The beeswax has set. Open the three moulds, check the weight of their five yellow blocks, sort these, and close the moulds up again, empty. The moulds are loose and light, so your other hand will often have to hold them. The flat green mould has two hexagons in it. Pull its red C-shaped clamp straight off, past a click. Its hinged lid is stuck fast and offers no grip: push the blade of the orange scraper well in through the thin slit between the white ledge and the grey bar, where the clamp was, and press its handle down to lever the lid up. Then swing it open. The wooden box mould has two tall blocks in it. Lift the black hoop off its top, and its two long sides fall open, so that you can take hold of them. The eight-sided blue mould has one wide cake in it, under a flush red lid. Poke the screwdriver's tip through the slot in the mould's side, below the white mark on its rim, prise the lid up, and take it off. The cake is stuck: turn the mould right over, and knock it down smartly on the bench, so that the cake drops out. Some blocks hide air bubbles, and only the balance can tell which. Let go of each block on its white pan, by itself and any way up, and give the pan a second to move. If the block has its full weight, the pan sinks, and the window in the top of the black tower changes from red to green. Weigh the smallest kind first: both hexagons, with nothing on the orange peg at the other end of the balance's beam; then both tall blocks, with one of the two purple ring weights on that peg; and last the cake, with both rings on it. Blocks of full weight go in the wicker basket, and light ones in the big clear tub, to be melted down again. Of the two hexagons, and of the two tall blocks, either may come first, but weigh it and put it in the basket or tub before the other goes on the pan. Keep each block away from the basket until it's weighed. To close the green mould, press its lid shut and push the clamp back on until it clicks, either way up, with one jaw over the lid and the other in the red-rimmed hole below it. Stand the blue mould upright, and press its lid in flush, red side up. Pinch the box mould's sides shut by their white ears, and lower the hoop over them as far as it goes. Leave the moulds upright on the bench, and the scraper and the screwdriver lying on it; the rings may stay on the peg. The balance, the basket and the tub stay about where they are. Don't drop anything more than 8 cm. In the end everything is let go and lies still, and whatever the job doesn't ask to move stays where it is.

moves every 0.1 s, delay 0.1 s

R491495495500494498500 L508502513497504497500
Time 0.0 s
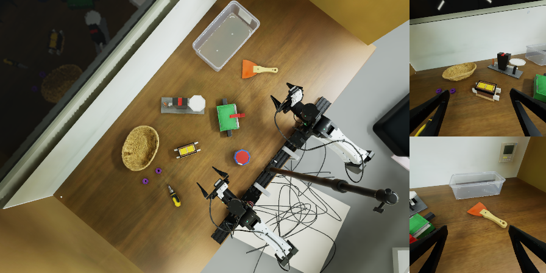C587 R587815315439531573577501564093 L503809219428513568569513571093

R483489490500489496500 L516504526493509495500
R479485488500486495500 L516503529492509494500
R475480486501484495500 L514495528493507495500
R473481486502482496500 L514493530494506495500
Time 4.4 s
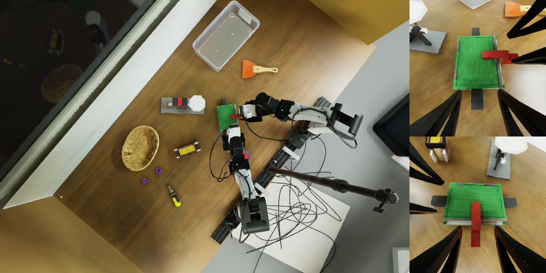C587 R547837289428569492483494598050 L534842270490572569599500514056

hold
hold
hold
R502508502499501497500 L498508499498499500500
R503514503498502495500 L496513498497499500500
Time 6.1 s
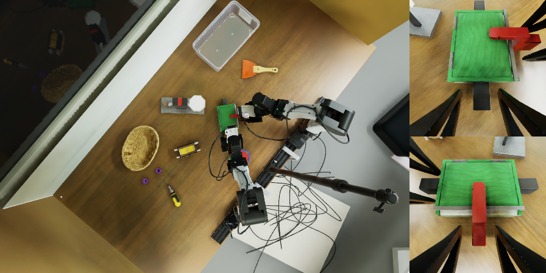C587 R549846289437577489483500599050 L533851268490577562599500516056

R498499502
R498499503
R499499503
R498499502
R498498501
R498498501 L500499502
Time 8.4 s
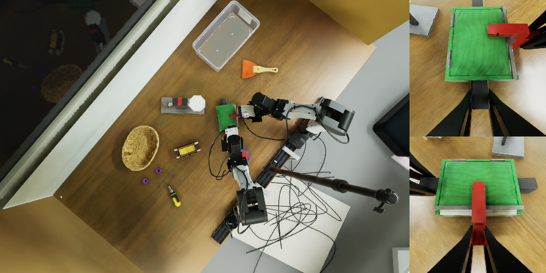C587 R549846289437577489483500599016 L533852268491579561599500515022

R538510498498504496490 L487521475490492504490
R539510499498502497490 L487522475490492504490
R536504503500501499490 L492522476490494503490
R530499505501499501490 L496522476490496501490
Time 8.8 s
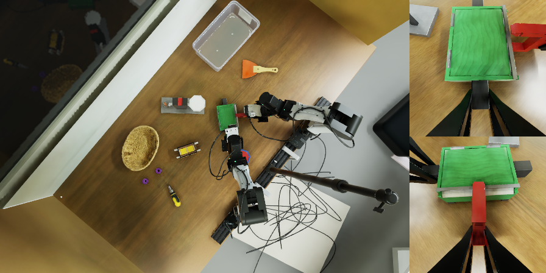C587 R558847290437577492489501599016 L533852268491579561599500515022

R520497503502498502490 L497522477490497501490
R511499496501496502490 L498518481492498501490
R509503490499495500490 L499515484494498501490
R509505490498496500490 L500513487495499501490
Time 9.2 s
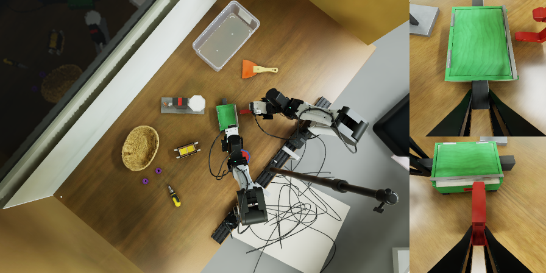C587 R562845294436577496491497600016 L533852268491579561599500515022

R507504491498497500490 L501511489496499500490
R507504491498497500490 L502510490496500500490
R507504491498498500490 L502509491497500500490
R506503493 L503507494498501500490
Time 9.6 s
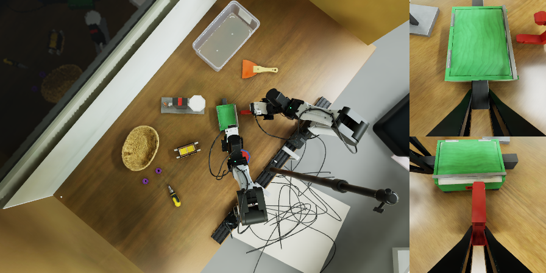C587 R563845293436577495490498599016 L533852268491579561599500515022

R504502495 L504506495
R501501498 L504506495
L503506495
L502506494
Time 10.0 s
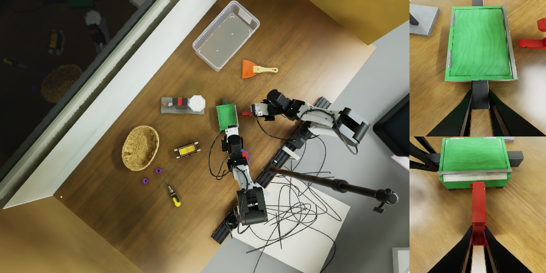C587 R564846292436577493488499599016 L533852268491579561599500515022

L502506494
L502506494
L502506494
L502506494
L502505495
L501505495
L502505495
L501505495
L501505495
L502505495
R501489510500507501490 L501505495
R501477520501513502490 L501505495
R503479527502520503490 L501505495
R504486531503523503490 L501505495
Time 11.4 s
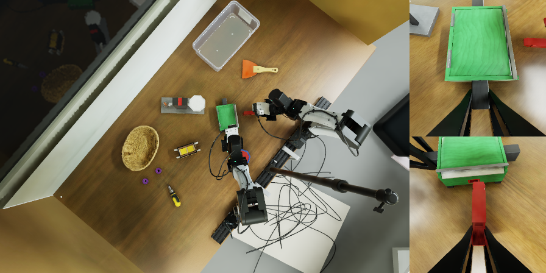C587 R567844293437578496495501600015 L533852268491579561599500515022

R507493532502525502490 L501505495
R509496532501526501490 L501505495
R511498531500527500490 L501505495
R511497532500527501490 L501505495
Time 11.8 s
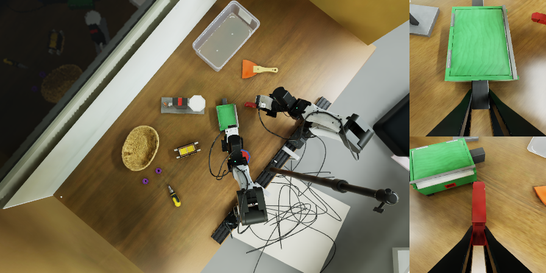C587 R568842301437577511517500598015 L533852268491579561599500515022

R513501532500528499490 L501505495
R515506531499528498490 L501505495
R516507530499528498490 L501505495
R516507529500526498490 L501505495
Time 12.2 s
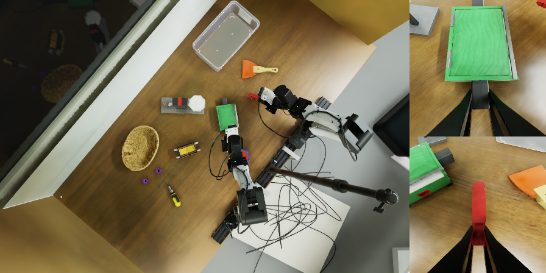C587 R571843309442578525541501591015 L533852268491579561599500515022

R512503523501521499490 L502505495
R508506518501516500490 L501505495
R506508515502512500490 L501505495
R506510512501510500490 L501505495
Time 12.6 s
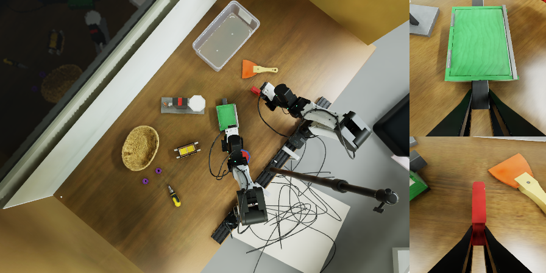C587 R573845315447578534556501583015 L533852268491579561599500515022

R506509510501508499490 L501505495
R505507509502507500490 L501505495
R504507509502507500490 L501505495
R505508509502507500490 L501505495
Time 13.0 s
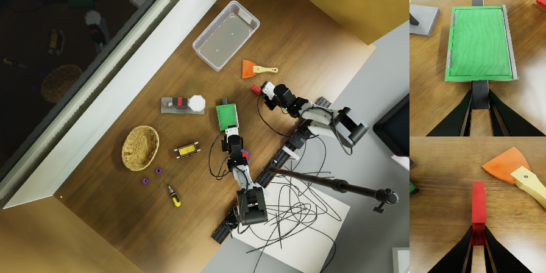C587 R574849317449578538561501579016 L533852268491579561599500515022

R504506508501506500490 L501505495
R504503507501505499490 L501505495
R504501505501504499490 L501505495
R504501505501504499490 L502505495
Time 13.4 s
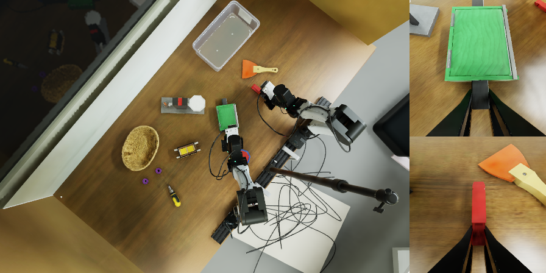C587 R574850318450577539563502578016 L533852268491579561599500515022

R504501505501504499490 L501505495
R504501505501504499490 L501505495
R503501505501503499490 L501505495
R503501504501503499490 L501505495
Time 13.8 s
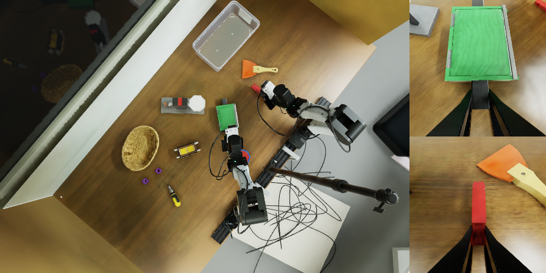C587 R574850318450577540564502577016 L533852268490579561599500515022

R502501502 L501505495
R502501501 L502505495
L501505495
L501505495
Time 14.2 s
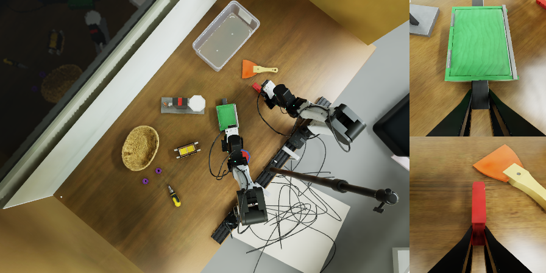C587 R575850319452577542566500575016 L533852268490579561599500515022

L501505495
L501505495
R500501499500499500535 L501505495
R500501499500499500535 L501505495
R499500499500499500524 L501505495
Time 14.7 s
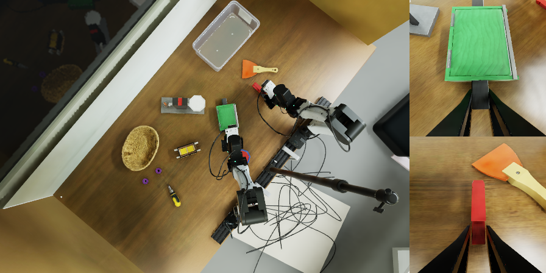C587 R575851319453578542566500575037 L533852268490579561599500515022

R497496501 L501505495
R496496501 L501505495
R496496501 L502505495
R493475503503499503500 L501505495
R490454506504499505500 L501505495
R487441510506499507500 L501505495
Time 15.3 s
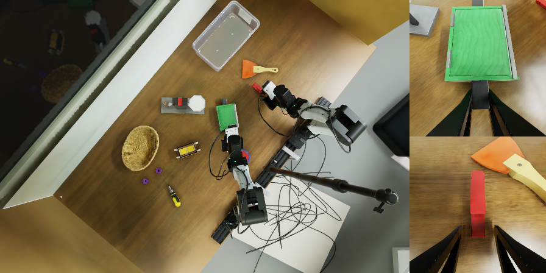C587 R577850318455580540566500575049 L533852268490579561599500515022

R486441512507499508500 L501505495
R493444513505494504500 L501505495
R496441517504488501500 L501505495
R495455529505480499500 L501505495
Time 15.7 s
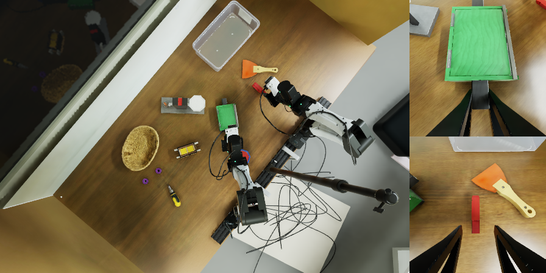C587 R577834321453578542566499575049 L533852268490579561599500515022

R493474536505473498500 L501505495
R495492535503468496512 L501505495
R495498533503465495512 L501505495
R493491535506464498506 L501505495
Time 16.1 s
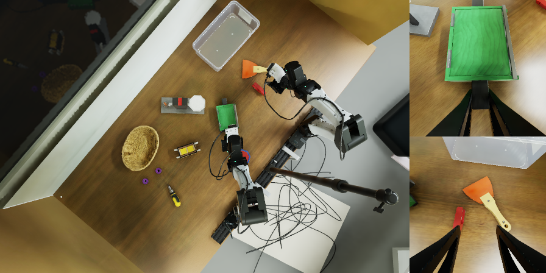C587 R579829333451581534553496585058 L533852268490579561599500515022

R492487538508464500500 L501505495
R493495538508465500500 L501505495
R494502537508466501500 L501505495
R494502525507473502500 L501505495
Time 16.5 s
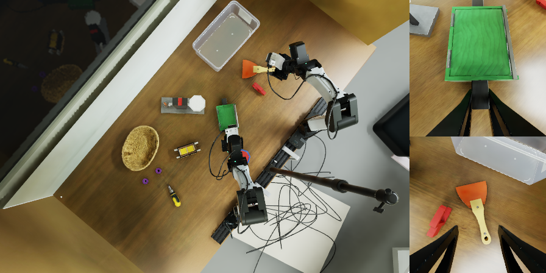C587 R580829345448583521529494596061 L533852268490579561599500515022

R494508514506481503500 L501505495
R493511506505487503500 L501505495
R494515505503491503500 L501504496
R496516503501494502500 L501504496
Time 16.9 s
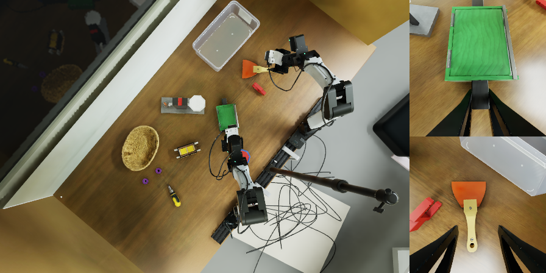C587 R580834351445582514508488599061 L533852268490579561599500515022

R498516500499495502500 L501504496
R499515497498496502500 L501504496
R499514496498497502500 L501504496
R498513496498497502500 L501504496
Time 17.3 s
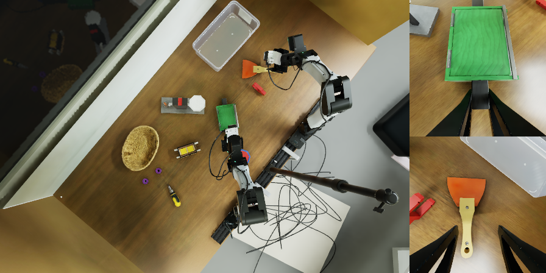C587 R580838353445582514505487599061 L533852268490579561599500515022

R498513496497497502500 L501504497
R498511496497497502500 L501504496
R498510496498498503500 L501504496
R498508497498498503500 L501504496
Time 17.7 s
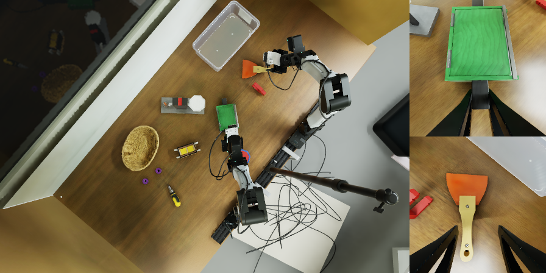C587 R580841353445583513504487599061 L533852268490579561599500515022

R499507495497498503500 L501504497
R498506495497498503500 L501504497
R498504495498498503500 L501504497
R498504495498498502500 L501504497
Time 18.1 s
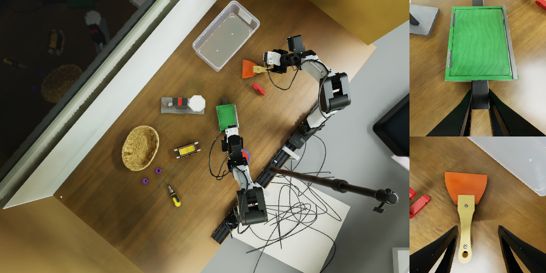C587 R580842353445583513503487599061 L533852268490578561599500515022

R498504495498498502500 L501504497
R497504495498498502500 L501504497
R498504495498499502500 L501504497
R498502497 L501504496
L501504497
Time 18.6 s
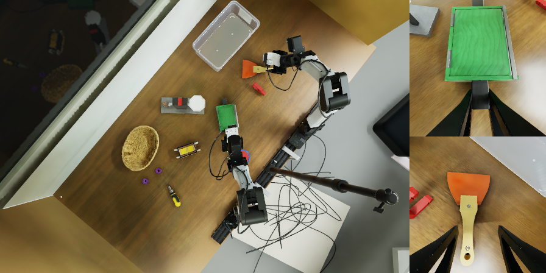C587 R580843352444582511502489599061 L533852268490578561599500515022

L501504497
L501504497
L501504497
L501504497
R501508498497500500500 L501504496
R502514495495500500500 L501504497
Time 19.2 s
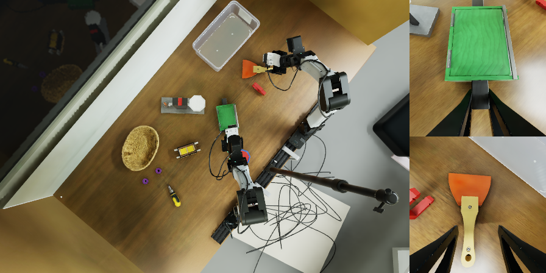C587 R580843352443582510502489599061 L533852268490578561599500515022

R502517494494500500500 L501504497
R501511496496500500500 L501504497
R501508496497500500500 L501504497
R501507496498500499500 L501504497
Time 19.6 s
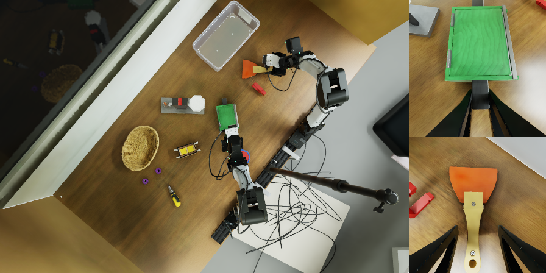C587 R580848350444582505502495600061 L533852268490578561599500515022

R501509496497500499500 L501504497
R501510496497500499500 L501504497
R501510496497500499500 L501504497
R501508497497500499500 L501504496
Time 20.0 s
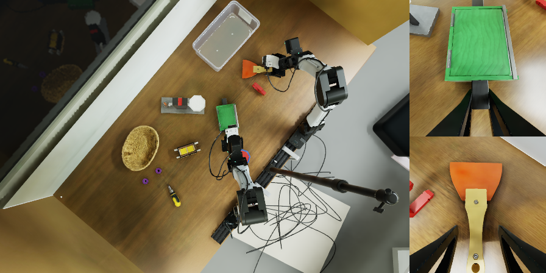C587 R581851349444583503502498600061 L533852268490578561599500515022

R501506497 L501504497
R500504498 L501504497
L501504497
L501504497
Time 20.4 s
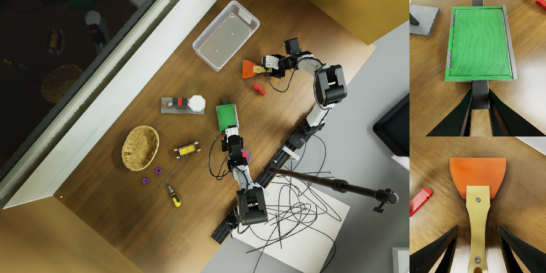C587 R581852349445583501502500600061 L533852268490578561599500515022

L501504497
L501504496
L501504497
L501504497
L501504496
L501504497
L501504497
L501504496
L501504497
L501504497
R500500500500500500460 L502506494
R500500500500500500460 L502510491496500499490
R498485504502500500460 L502509491496500499490
R496471508504499501478 L502509491496500499490
